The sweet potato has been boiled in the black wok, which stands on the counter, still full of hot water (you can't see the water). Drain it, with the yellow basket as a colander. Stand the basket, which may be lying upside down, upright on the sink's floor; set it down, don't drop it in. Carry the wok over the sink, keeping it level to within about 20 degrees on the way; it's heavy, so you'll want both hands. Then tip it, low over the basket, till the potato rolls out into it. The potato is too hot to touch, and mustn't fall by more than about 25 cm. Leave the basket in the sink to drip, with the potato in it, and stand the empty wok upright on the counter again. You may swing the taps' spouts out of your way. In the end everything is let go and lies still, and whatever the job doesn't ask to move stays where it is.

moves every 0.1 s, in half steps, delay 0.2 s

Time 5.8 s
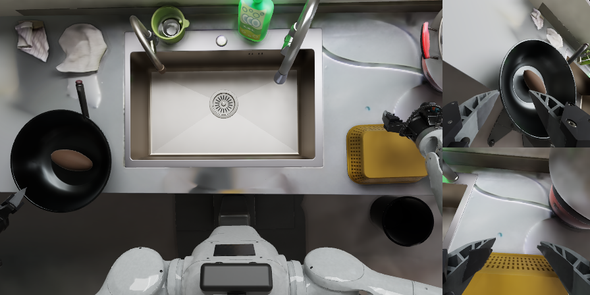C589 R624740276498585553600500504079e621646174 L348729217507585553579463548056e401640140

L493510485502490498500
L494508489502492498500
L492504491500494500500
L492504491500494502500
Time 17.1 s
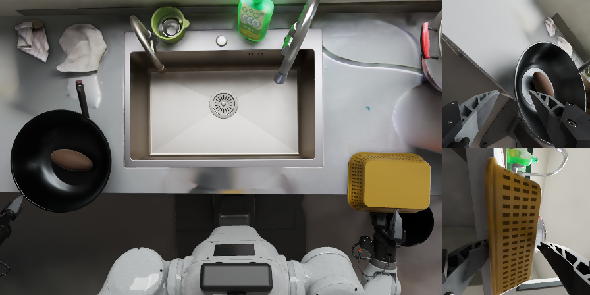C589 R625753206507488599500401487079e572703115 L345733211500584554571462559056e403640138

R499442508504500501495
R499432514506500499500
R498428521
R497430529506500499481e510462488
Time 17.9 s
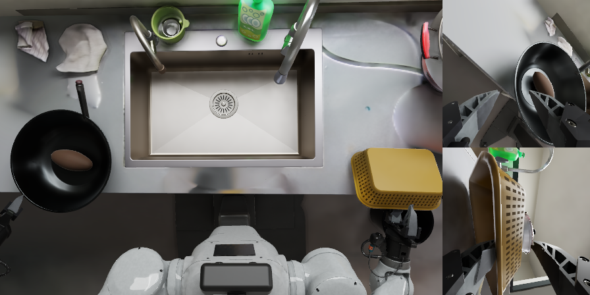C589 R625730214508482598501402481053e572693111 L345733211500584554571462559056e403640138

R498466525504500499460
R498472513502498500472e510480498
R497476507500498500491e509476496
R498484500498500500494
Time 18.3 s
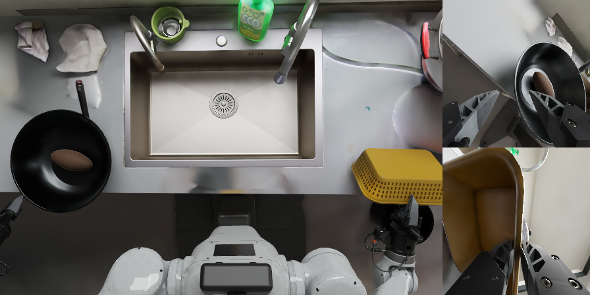C589 R625722219508478597500403478008e573692111 L345733211500584554571462559056e403640138

R498482500500500500494
R500488498500500500494
R500492498
R498496500
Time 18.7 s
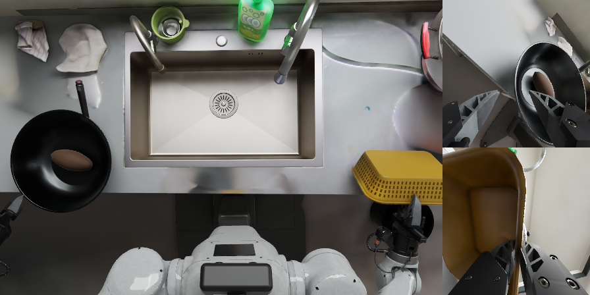C589 R625719220508478597500402478006e573688110 L345733211500584554571462559056e403640138

hold
hold
hold
hold
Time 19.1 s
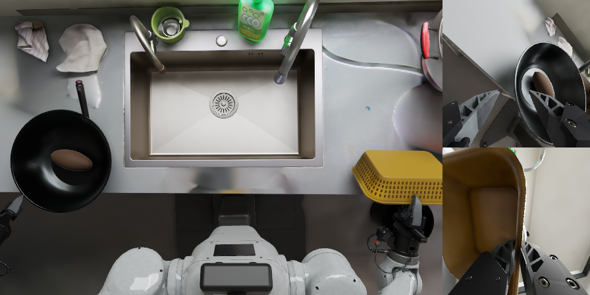C589 R625718220508478597501402478006e573688110 L345733211500584554571462559056e403640138

R500488500
R498476500498498498494
R479464510497492494494
R465462519495488493494
R448470528495482493494
R439478532492478491494
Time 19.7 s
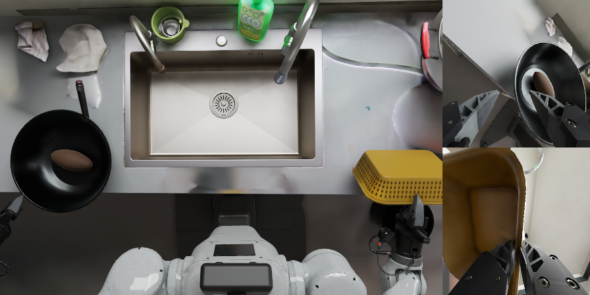C589 R622713221504480598499402480006e573684109 L345733211500584554571462559056e403640138

R443486531492478491494e527466505
R443492531492478489494e532468508
R437498534492476489494
R432498537492476489494
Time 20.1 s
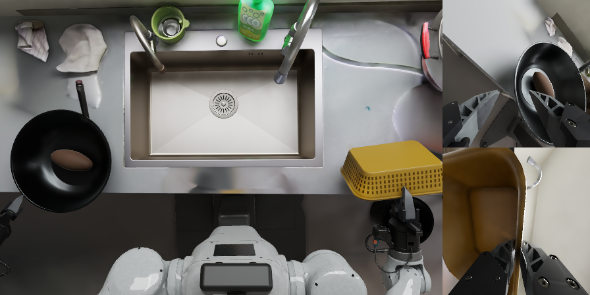C589 R611709227490485598496401484006e576679110 L345733211500584554571462559056e403640138

R458498524495486493494
R458496524497484492494
R447500530494480491494
R432496537492474489494e547474522
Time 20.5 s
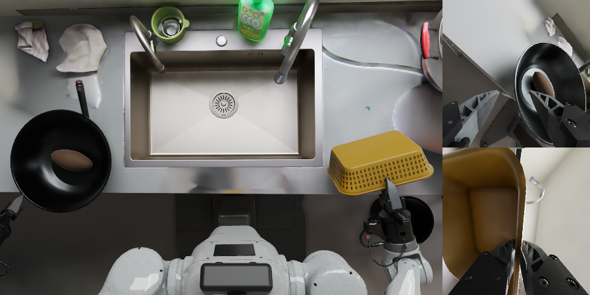C589 R601709233476490597491401488006e581676111 L345733211500584554571462559056e403640138

R457496522495484493494e534476516
R455500521495484493494
R446502528492480491494
R430496537492474489494
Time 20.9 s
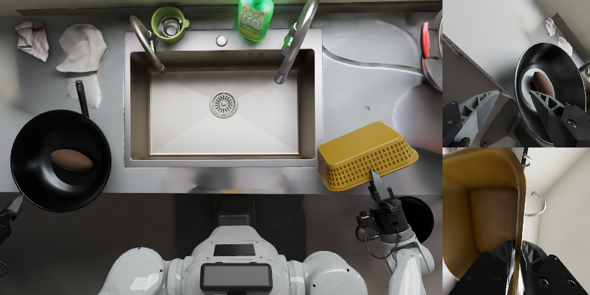C589 R591709238463496593487401491006e588673114 L345733211500584554571462559056e403640138

R457496522497484492494
R457496522497484492494e535484524
R446500528494480491494e547482536
R427498536492474489494
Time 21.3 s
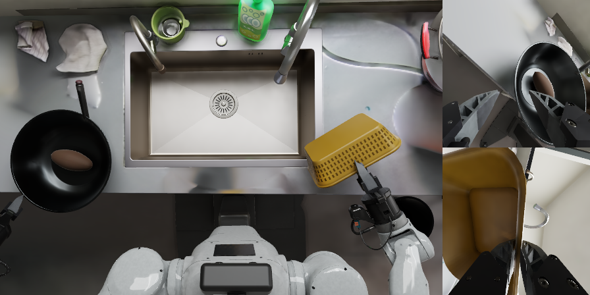C589 R581709244452503588482402493006e594672118 L345733211500584554571462559056e403640138

R457498520495484493494
R455494521497484492494
R446500528492480491494
R427494536494474489494
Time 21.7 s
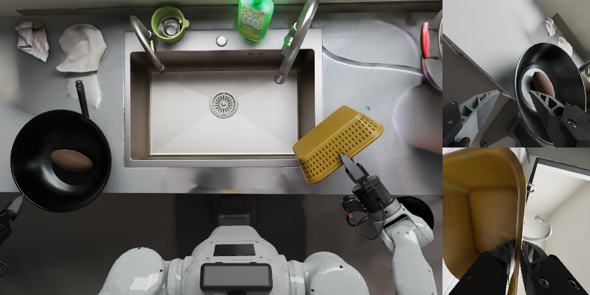C589 R571709249442510580476403495006e603670125 L345733211500584554571462559056e403640138

R455494522497484492494
R455494522497484494494e537492548
R447498530494480491494e547492567
R431500535492474487494
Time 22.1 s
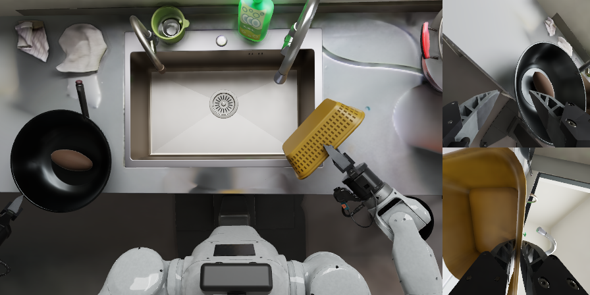C589 R561709255433518572471404497006e611671134 L345733211500584554571462559056e403640138

R461498521497484492494
R459496522497484494494
R449498530494480491494
R431494535494474489494
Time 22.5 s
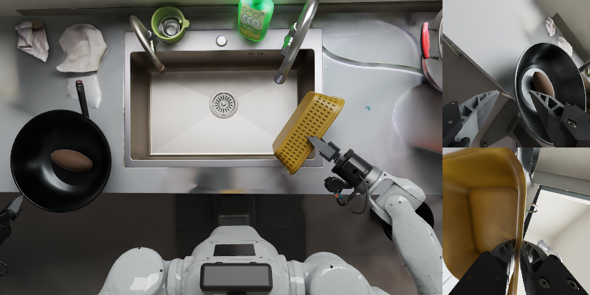C589 R551709260425525562466406497006e618670147 L345733211500584554571462559056e403640138

R460494524499484492494
R460498524498486490494
R451504531493482483494
R448498528495480487494
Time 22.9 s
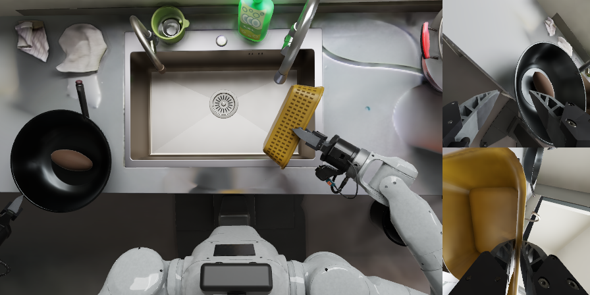C589 R541709265420533550461408497006e624672161 L345733211500584554571462559056e403640138

R456504524496484480494
R459520522493488471494
R461522517493488465494
R470526514495492462494
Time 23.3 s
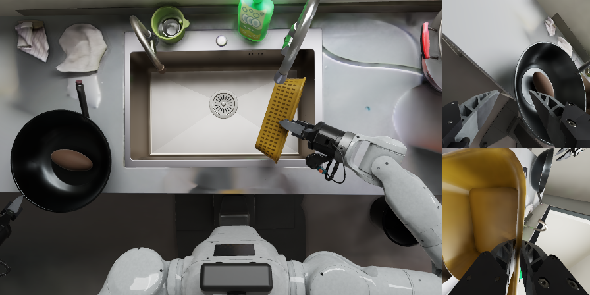C589 R532712270421547539448414497006e625672177 L345733211500584554571462559056e403640138

R472526513495494462494
R472526511495494462494
R472526511495494462494
R472528511495494462494
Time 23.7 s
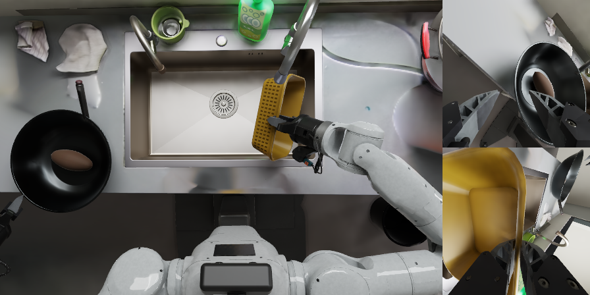C589 R526719272435569532427432499006e623672194 L345733211500584554571462559056e403640138

R472528511495492460494e457502597
R473530509495492460494e447502597
R469532508493494463494
R471534507493494461494
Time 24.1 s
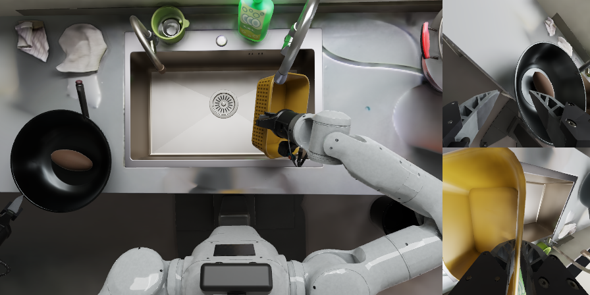C589 R522725274457586526410456499006e616671213 L345733211500584554571462559056e403640138

R472530511495494460494
R472530511495494462494
R474532511493494461494
R474532511493494461494e394456566
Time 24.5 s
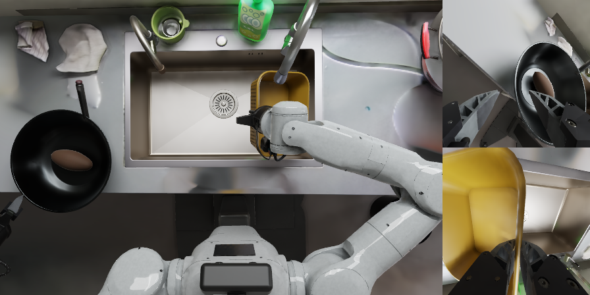C589 R518732275482596520402482497006e602668230 L345733211500584554571462559056e403640138

R476530511495496464494e396448552
R484522515498496468494
R488518512497496472494
R491510508499498484494e447466512
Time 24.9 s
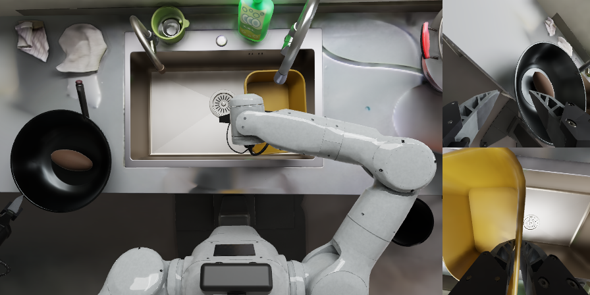C589 R513739276506599515400507494006e583662242 L345733211500584554571462559056e403640138

R493508505500500488494e452458507
R498504513501500486494
R494506509499498486494
R495508507498498488494e452470503
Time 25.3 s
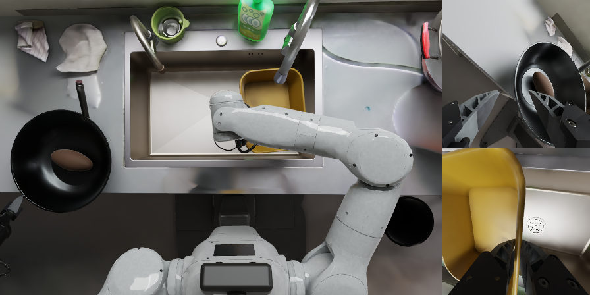C589 R511742277518597513402519493006e572657245 L345733211500584554571462559056e403640138

R495510505498500490494e453462499
R500502512502498487494
R498504509502498487494
R497504505501500494494e462474495
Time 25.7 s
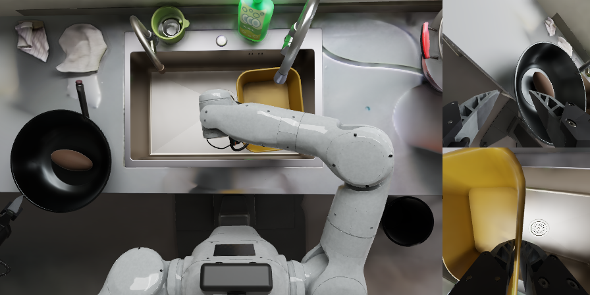C589 R510744277526596511404527491006e563652246 L345733211500584554571462559056e403640138

R498502502e477474494
R506492511
R501496508
R501498506
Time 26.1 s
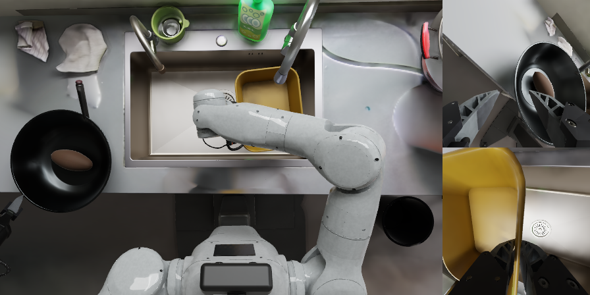C589 R509745277529595511405530491006e558649245 L345733211500584554571462559056e403640138

R501498504
hold
hold
hold
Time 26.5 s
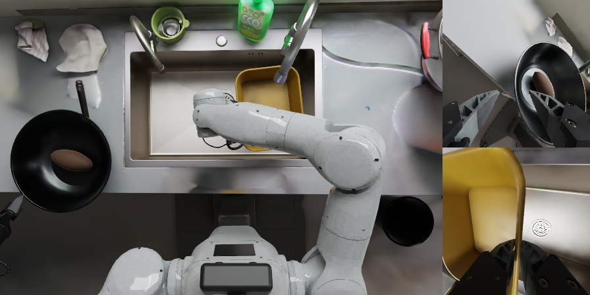C589 R509744278529595511405530491006e557649245 L345733211500584554571462559056e403640138

hold
R496510501
R490522500500498498494
R477546496e452508503
R468564494499498496494e438516503
R483544497
R479548496
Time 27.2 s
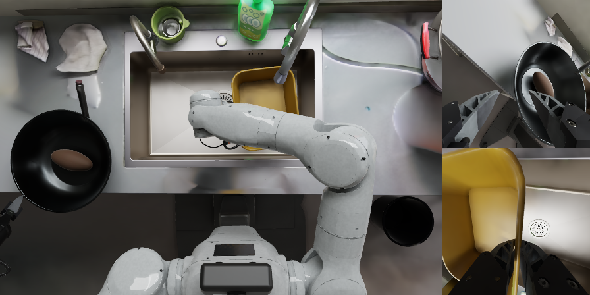C589 R506750278530595512405531490006e552651246 L345733211500584554571462559056e403640138

R473558497500498498494
R468570490e443540500
R466570490497496496494e443544498
R468570494
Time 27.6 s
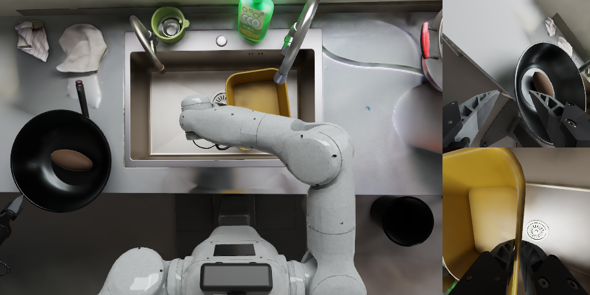C589 R501760278532594513406533489006e543657247 L345733211500584554571462559056e403640138

R468570492497498496494
R468572492
R466572492500498498494
R470570489497496496494
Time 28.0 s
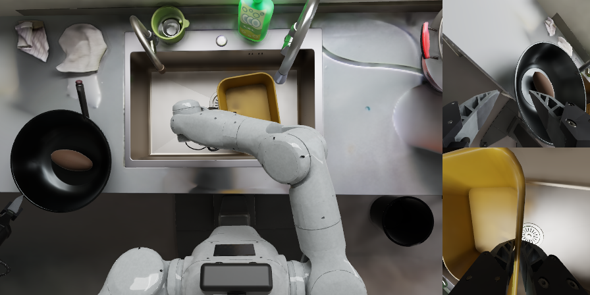C589 R495773277534593513407536487006e533667246 L345733211500584554571462559056e403640138

R473566487
R477560488e479568486
R481552487e487564486
R485540484498500500494
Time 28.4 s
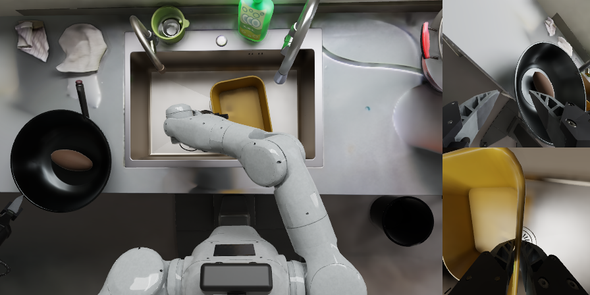C589 R490785277536592514409538485006e525678243 L345733211500584554571462559056e403640138

R487532486
R490528490
R492526491
R495522493e501530492
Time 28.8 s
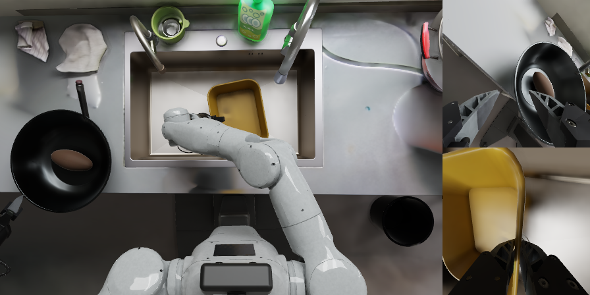C589 R487792276536592515409538485006e523687241 L345733211500584554571462559056e403640138

R497518492e505530493
R496516489
R496514491
R497514494
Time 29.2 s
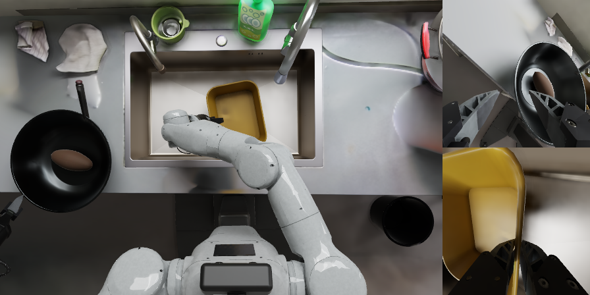C589 R486796275536592515409538485006e522691239 L345733211500584554571462559056e403640138

R497514492
R499512494
R499506496
R499504496e504512497
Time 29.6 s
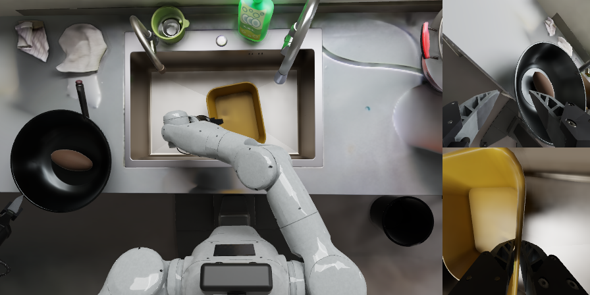C589 R486798274536592514409538485006e522693238 L345733211500584554571462559056e403640138

R497502496e504512497
R499504494
R501504496
hold
